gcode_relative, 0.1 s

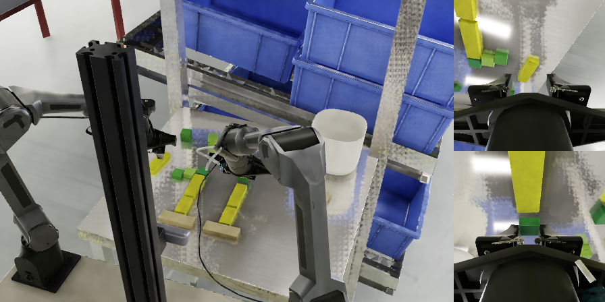R 388 -33 33, 54 3 -84, -2 100 3, 26. L 299 193 105, 40 12 -91, -27 96 1, 54. Camera -555 -334 887, 74 27 -62, 34 -94 -1

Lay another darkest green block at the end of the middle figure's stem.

T1 G91 G1 X0.0 Y0.0 Z0.0 A0.0 B0.0 C0.0 S15.3
T2 G91 G1 X0.0 Y0.0 Z0.0 A0.0 B0.0 C0.0 S53.6
